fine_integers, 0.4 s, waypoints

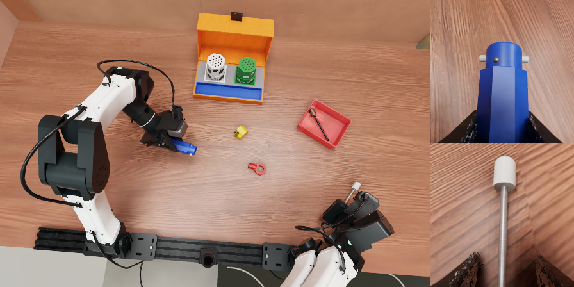R 151 -393 14, 55 -38 -75, -56 -83 1, 43. L 284 115 92, -36 -62 -69, -93 24 26, 32. Camera 56 -8 814, 32 2 -95, 7 -100 1
15142,-39325,1387,26340,-7986,9923,4336,28394,11470,9235,15465,-17871,3325,3197

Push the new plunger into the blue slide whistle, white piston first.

14928,-39102,993,26456,-8047,9788,3744,28382,11472,9256,15484,-17856,3323,0
